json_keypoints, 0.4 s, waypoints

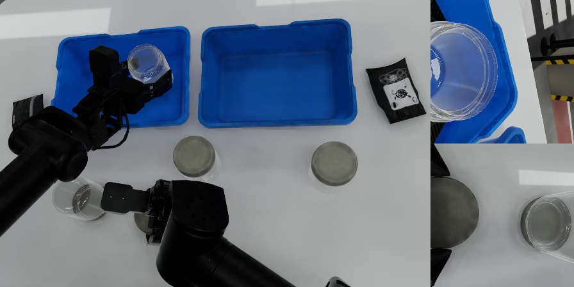R 256 88 5, 1 50 -87, 100 -6 -2, 82. L 596 97 42, 78 -31 -55, -37 -93 0, 84. Camera 148 -190 841, 30 17 -94, 3 -99 -16
{"right": {"points": [254.5, 28.7, 109.1, 205.0, 91.0, 5.7, 307.3, 85.4, 4.1]}, "left": {"points": [503.4, 134.3, 107.6, 576.9, 48.3, 42.0, 615.8, 144.7, 41.7]}}

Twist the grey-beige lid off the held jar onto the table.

{"right": {"points": [256.2, 28.8, 109.0, 199.1, 91.2, 5.0, 318.6, 85.4, 4.6]}, "left": {"points": [502.7, 133.7, 105.6, 572.6, 40.0, 40.2, 618.3, 150.0, 39.9]}}
